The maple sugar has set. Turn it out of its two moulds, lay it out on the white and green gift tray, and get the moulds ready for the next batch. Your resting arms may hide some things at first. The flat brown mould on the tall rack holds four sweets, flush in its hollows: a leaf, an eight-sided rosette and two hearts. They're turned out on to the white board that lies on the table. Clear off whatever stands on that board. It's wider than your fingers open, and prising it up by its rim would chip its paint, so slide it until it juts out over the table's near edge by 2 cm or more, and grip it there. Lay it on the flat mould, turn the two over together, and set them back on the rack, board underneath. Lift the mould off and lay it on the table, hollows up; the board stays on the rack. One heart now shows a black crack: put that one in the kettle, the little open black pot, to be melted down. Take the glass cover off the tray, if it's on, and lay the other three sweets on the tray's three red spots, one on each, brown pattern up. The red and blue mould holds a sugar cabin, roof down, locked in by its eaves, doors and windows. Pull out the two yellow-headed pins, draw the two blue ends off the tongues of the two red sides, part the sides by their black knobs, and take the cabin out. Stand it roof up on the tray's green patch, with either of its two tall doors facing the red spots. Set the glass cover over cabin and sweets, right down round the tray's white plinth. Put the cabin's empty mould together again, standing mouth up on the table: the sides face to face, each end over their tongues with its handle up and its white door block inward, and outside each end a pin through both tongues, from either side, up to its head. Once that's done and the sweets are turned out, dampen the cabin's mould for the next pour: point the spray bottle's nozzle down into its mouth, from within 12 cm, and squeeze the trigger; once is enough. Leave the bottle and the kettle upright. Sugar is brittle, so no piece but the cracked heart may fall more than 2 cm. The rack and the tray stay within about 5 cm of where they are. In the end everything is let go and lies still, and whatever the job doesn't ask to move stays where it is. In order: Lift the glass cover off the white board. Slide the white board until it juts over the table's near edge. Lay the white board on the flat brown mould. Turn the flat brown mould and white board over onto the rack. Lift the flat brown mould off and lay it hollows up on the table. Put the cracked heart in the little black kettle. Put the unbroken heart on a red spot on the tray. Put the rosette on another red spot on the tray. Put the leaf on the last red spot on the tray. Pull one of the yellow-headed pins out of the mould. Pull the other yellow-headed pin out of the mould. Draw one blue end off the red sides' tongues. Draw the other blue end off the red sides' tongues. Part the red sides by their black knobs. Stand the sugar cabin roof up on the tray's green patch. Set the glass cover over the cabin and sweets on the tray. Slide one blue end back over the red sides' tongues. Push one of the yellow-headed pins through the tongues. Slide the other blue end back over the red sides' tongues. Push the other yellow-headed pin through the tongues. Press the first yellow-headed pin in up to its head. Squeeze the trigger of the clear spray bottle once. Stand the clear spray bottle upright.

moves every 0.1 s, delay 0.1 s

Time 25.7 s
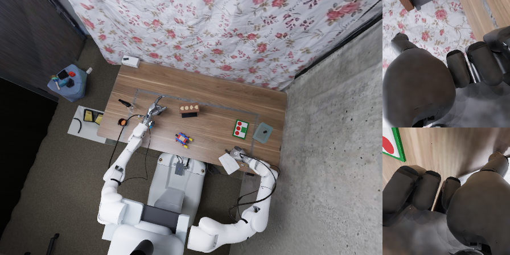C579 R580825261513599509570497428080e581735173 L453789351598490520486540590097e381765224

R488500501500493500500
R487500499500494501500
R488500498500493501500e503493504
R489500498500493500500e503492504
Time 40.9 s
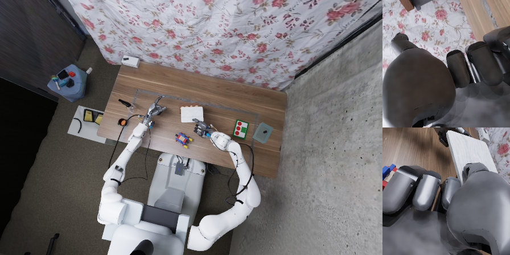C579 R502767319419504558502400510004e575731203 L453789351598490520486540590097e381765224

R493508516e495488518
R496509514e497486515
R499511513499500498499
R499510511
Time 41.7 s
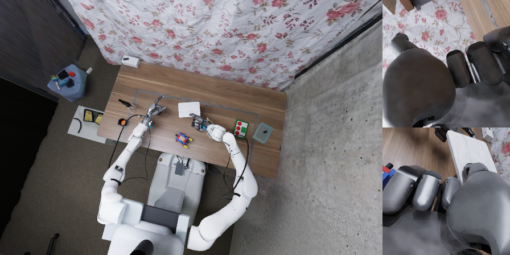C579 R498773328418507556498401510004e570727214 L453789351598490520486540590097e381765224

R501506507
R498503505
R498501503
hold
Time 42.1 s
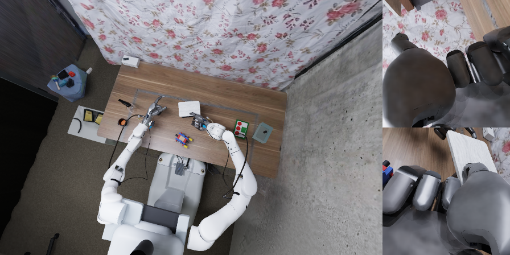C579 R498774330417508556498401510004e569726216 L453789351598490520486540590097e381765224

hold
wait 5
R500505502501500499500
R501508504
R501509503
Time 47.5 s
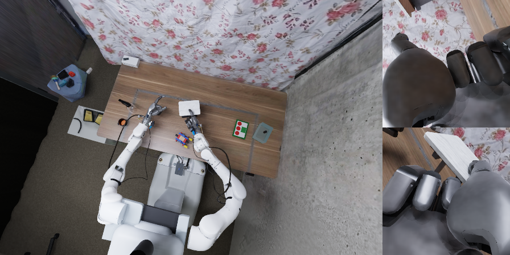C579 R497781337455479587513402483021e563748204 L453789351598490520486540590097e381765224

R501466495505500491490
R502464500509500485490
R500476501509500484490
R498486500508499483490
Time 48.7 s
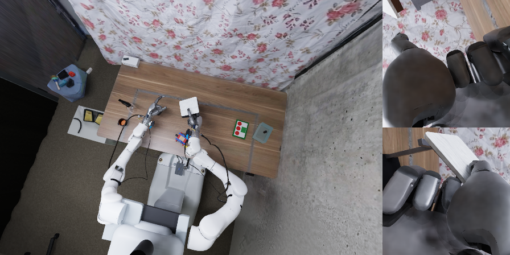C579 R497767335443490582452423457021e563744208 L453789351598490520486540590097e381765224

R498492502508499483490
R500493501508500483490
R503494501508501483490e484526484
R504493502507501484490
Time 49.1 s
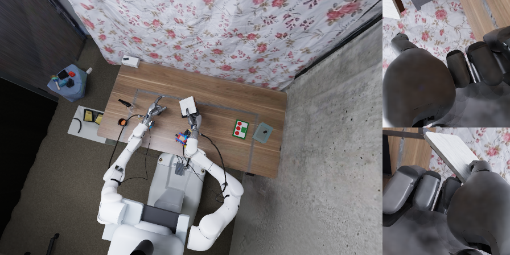C579 R496765335440496580435444449021e559750206 L453789351598490520486540590097e381765224

R504493503507501484490
R502492503508501483490e490510495
R501495502507501483490e490511495
R502496501507501483490
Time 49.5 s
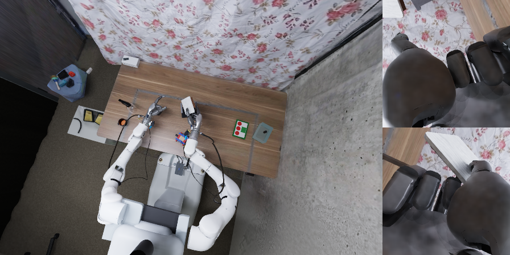C579 R496764336440503580424467444021e555754204 L453789351598490520486540590097e381765224

R503495502507502482490
R501496502507501482490e492507497
R500496502506501483490e491509496
R502498502506502483490
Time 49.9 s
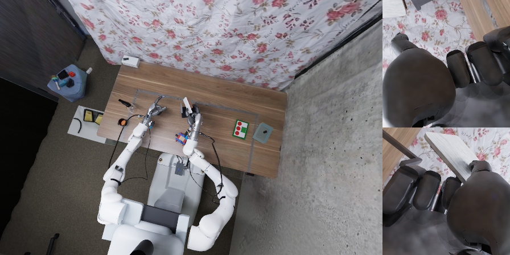C579 R496763336443511581418494443021e553756203 L453789351598490520486540590097e381765224

R503496502506502482490
R501497502506501482490e493506497
R500497502507501482490e490509495
R503499501506503483490
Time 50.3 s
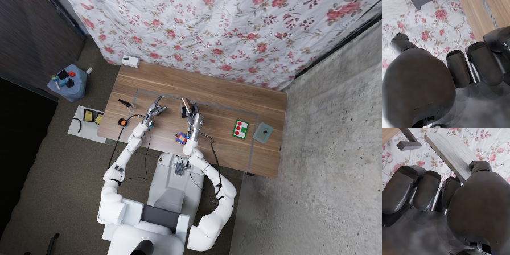C579 R496763337448519584419520445021e551758202 L453789351598490520486540590097e381765224

R504500502505503482490
R501498502506502482490e493505498
R501498502506502482490e490508496
R503502502505503483490
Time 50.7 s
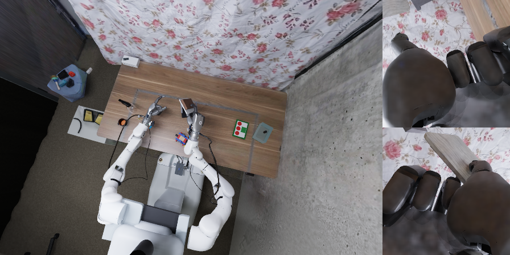C579 R496764337457525587426545450021e548760202 L453789351598490520486540590097e381765224

R504502502505503482490
R501500502506503481490e491505499
R500499502506503481490e488507497
R503503502505504483490
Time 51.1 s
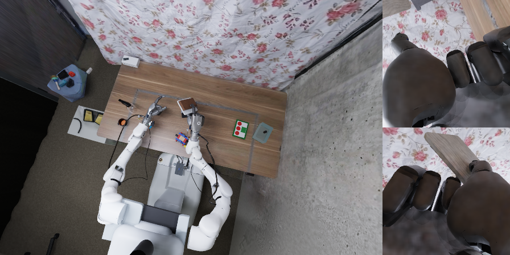C579 R496766337467529590440567457021e546761202 L453789351598490520486540590097e381765224

R504503502505504483490
R501500502506503482490
R499499502506502481490e491504499
R500500502506503481490e490506497
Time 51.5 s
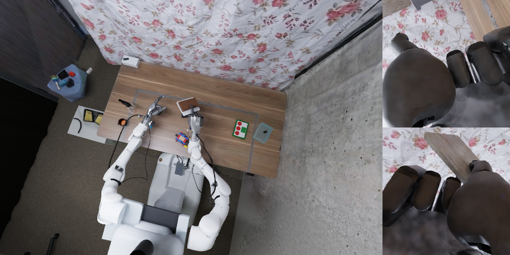C579 R497768338479529593458583464021e544761203 L453789351598490520486540590097e381765224

R504503502505504483490
R505503502505504483490
R501502503506503482490
R499505504506502481490e491501504
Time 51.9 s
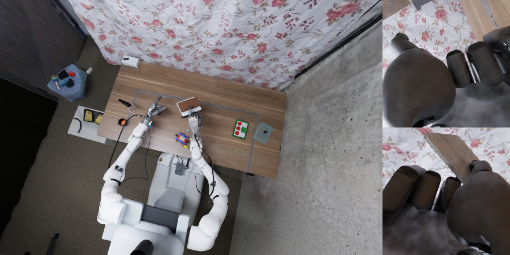C579 R498770338491527596479594472021e541762203 L453789351598490520486540590097e381765224

R499508505504501487490e487504502
R503509505501502496490
R504507505501502498490
R501503504
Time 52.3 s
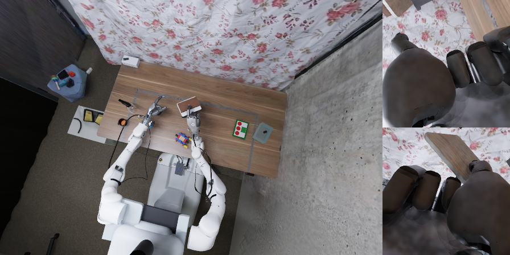C579 R497775339497524597493597476021e537763205 L453789351598490520486540590097e381765224

R501503504501500498490
R500502503501500498490
R499502503502500498490e488503501
R498501503e487503500
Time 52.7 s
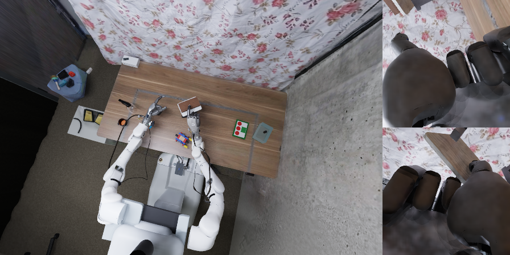C579 R497777340498523597496597477021e534763206 L453789351598490520486540590097e381765224

R503500503
R505498502
R501495501
R500495500
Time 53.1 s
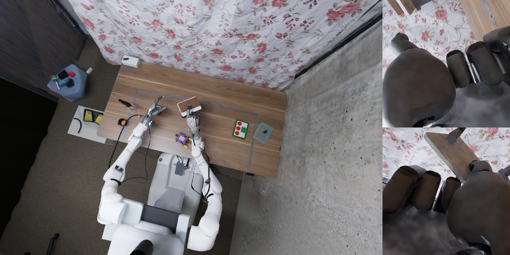C579 R497779341498523597497597477021e532764206 L453789351598490520486540590097e381765224

R500495500
R500497500
hold
hold
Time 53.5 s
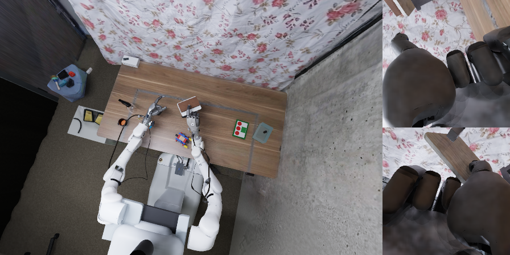C579 R497778341498522597496597478021e531764206 L453789351598490520486540590097e381765224

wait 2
R500503501
R500507501
R500508501
R500507501
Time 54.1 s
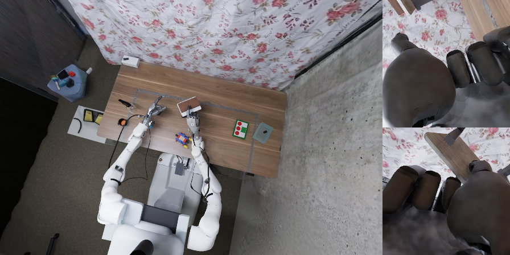C579 R497780341498522597497597478021e530764207 L453789351598490520486540590097e381765224

R501506501
R501506501
R500506501e490502499
R500504501499500499529e492503498
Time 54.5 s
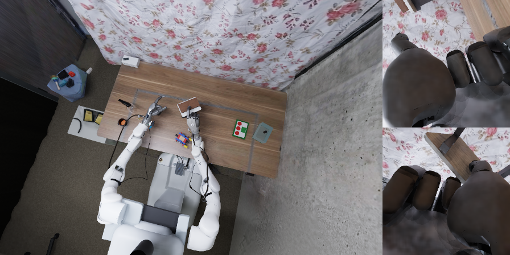C579 R497782341497522598497598478021e528764208 L453789351598490520486540590097e381765224

R503504500499501500529
R504504500499501501520
R501503500
R500503499
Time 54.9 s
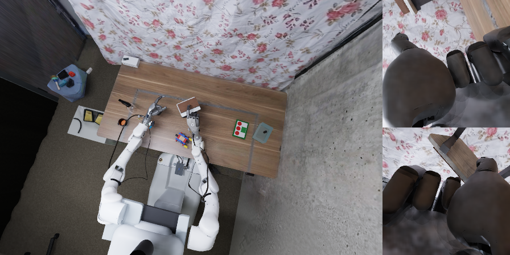C579 R497782341498522598497598478043e526764207 L453789351598490520486540590097e381765224

R500503499
R501503500
hold
hold
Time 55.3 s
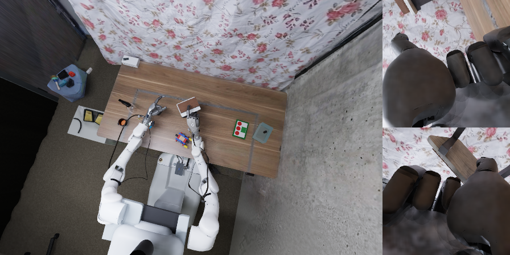C579 R497783341498522597497597478043e526764207 L453789351598490520486540590097e381765224

hold
hold
R499499485
R500499470
R500503475
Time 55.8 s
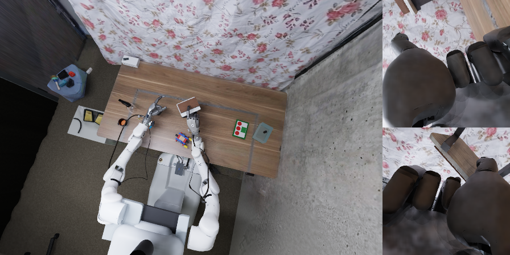C579 R497782338498522597497597478043e529766204 L453789351598490520486540590097e381765224

R499502474498500499500
R499498468497500498500
R500500474e510509468
R498497488493498497506e516503475
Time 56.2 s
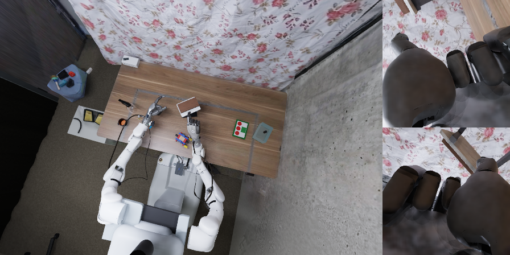C579 R497782327498525597499597475043e537769192 L453789351598490520486540590097e381765224

R504492497486499495506
R505484503484499493507
R499482507484498493505
R496481510484497493507
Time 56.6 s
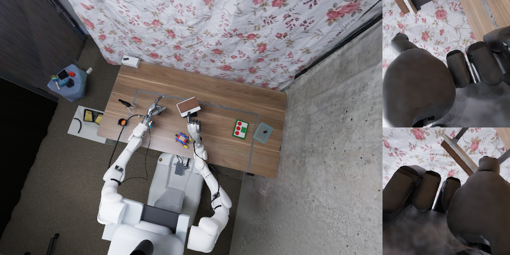C579 R499781327500545589506589455051e547767186 L453789351598490520486540590097e381765224

R498481512484497492505
R499481512484497492507
R500480513484497492506
R501479514484498492507
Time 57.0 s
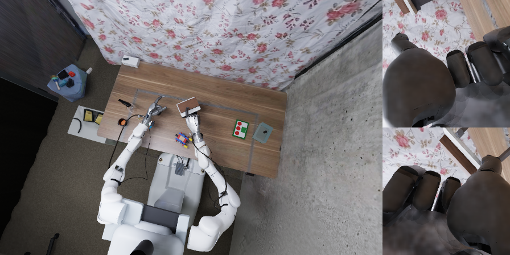C579 R498777331503567574517573434059e557759191 L453789351598490520486540590097e381765224

R502478516485498492505e508479530
R501479516485498492507
R502480516484498493505
R502480517484498492517
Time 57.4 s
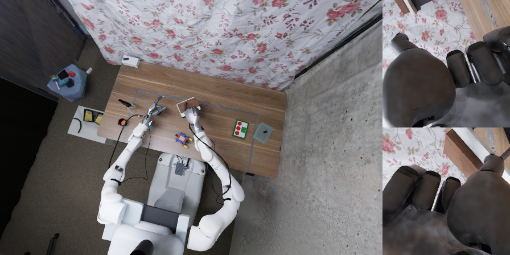C579 R498772336509583555527551418067e560750203 L453789351598490520486540590097e381765224

R503480518484498492515
R502481517484498492507
R503483517484499492500
R502486517483499492500
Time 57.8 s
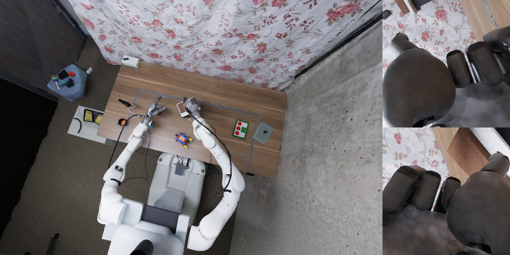C579 R498767341517593533533526409082e557737220 L453789351598490520486540590097e381765224

R502489517483498492500
R502492512491499495500
R504500507496500497500
R503510502497500498500
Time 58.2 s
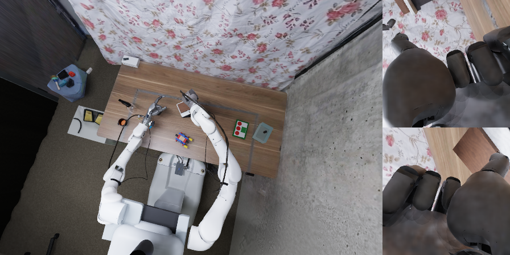C579 R498763346525595517537507407082e550724233 L453789351598490520486540590097e381765224

R501511501497500498500e492501504
R500509502497500499500
R500508502
R502507502498500499500
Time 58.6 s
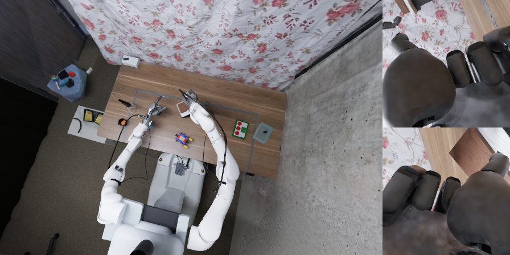C579 R499767347526596513537503407082e547724234 L453789351598490520486540590097e381765224

R501506502
R500503501
hold
hold
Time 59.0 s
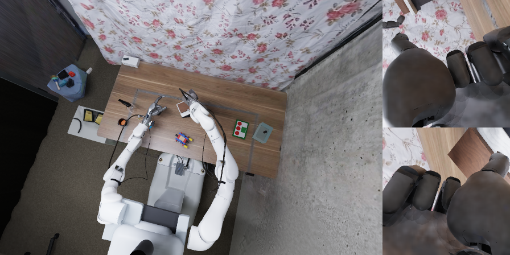C579 R499768347527596512538501407082e546724235 L453789351598490520486540590097e381765224

hold
R501514500
R501527500
R501533499
R501530499
R500517499499501500489
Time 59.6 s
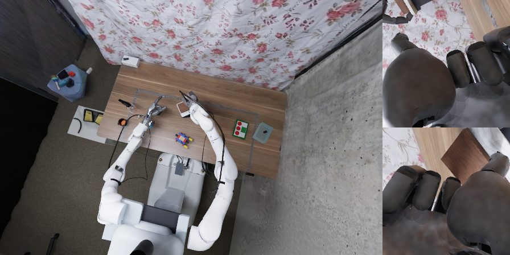C579 R499777348527595513538501407082e546726234 L453789351598490520486540590097e381765224

R500507498499501500489
R500501500
hold
hold
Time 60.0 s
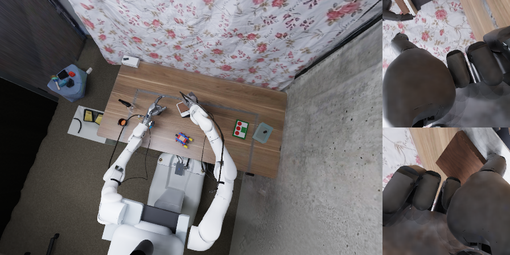C579 R499779348528595512537501407074e545727234 L453789351598490520486540590097e381765224

hold
R500501500499500500460
R500501500499500500460
R500501499500500500460
R500501499500500500460
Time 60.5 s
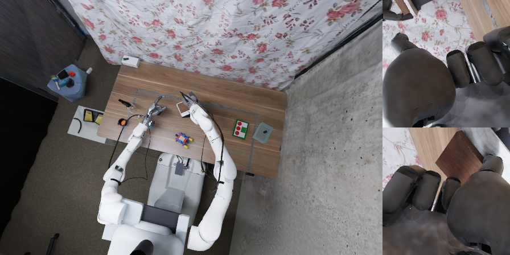C579 R499780348527596511537500407065e545727234 L453789351598490520486540590097e381765224

R500501499500500500460
R500490500
R500479500
R500469502
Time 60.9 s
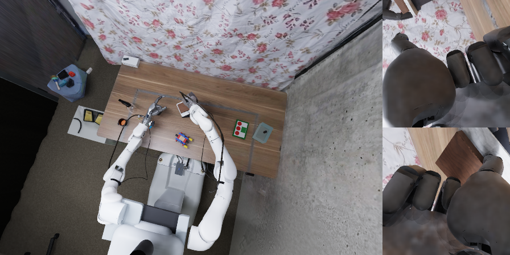C579 R499779347528596510537499407065e545726234 L453789351598490520486540590097e381765224

R500464503
R500476503
R500488503
R500496501
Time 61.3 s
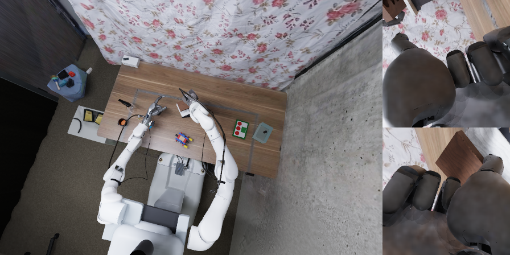C579 R499770347528595511537500407065e546723235 L453789351598490520486540590097e381765224

R500497501
R500496501
R500497501
R500497501
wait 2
